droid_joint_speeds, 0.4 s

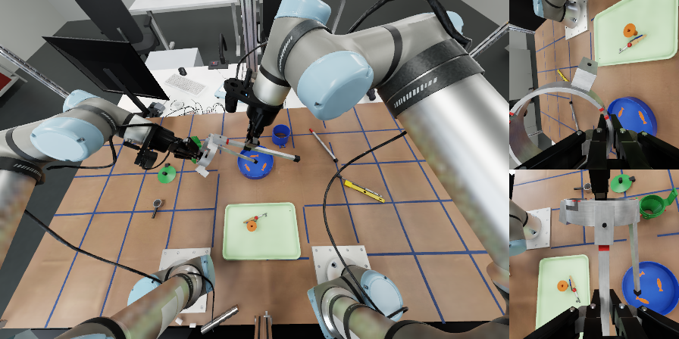R joints 108 -82 72 -78 -66 -68, 440 19 426, -15 37 -92, 98 -4 -18, 13. L joints -73 -85 -97 -111 51 -151, 442 188 363, -11 -70 -71, 3 71 -70, 8. Camera 182 -19 813, 41 4 -91, -2 -100 -5

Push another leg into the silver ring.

[0.00, 0.01, 0.00, 0.00, 0.04, 0.04, 1.00, 0.00, 0.00, 0.00, 0.00, 0.00, 0.00, 1.00]
